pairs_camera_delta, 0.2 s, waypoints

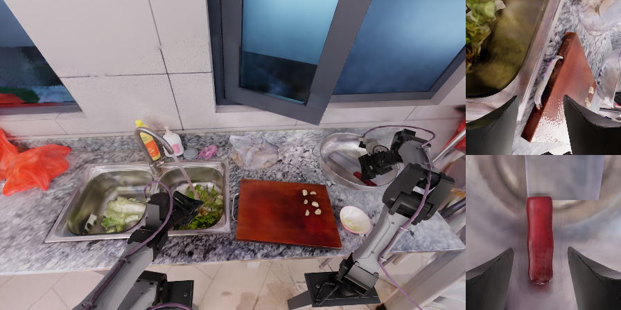R 606 91 867, -13 34 93, 92 -31 24, 59. L -139 202 750, 33 -21 92, 47 -81 -35, 49. Camera 802, -1 -67 -75

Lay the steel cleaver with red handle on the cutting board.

R: position x=-7 y=-2 z=+3 rotation rx=+0.9 ry=-1.6 rz=+2.1 grip=-1 | L: position x=+0 y=+0 z=+0 rotation rx=+0.0 ry=+0.0 rz=+0.1 grip=+1
